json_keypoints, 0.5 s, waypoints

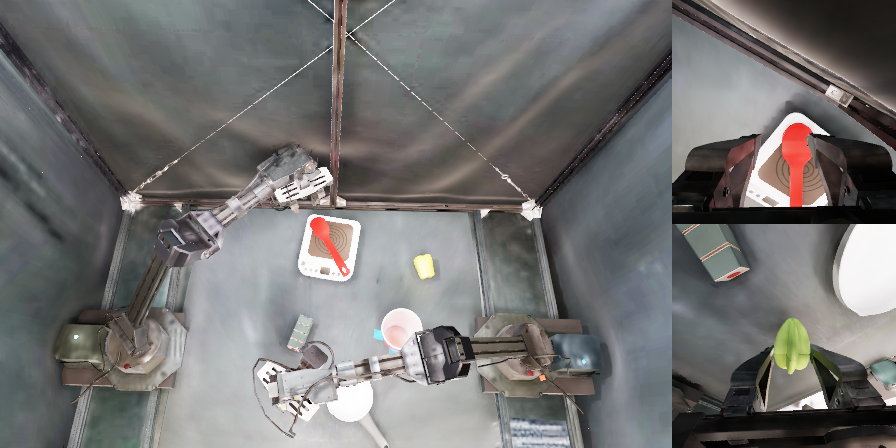R -111 97 58, 1 3 -100, -65 -76 -3, 41. L 371 78 114, 2 1 -100, 49 -87 1, 43. Camera -208 12 1233, 43 -2 -90, 2 -100 2
{"right": {"points": [-111.9, 93.2, 177.5, -90.9, 120.5, 58.6, -131.0, 74.2, 56.7]}, "left": {"points": [368.6, 77.1, 233.6, 386.7, 50.2, 113.8, 356.0, 105.5, 113.4]}}

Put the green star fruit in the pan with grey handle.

{"right": {"points": [-104.9, -20.5, 206.3, -105.3, -6.1, 86.7, -107.9, -26.0, 86.0]}, "left": {"points": [368.8, 77.0, 233.4, 386.8, 50.0, 113.6, 355.9, 105.8, 113.3]}}
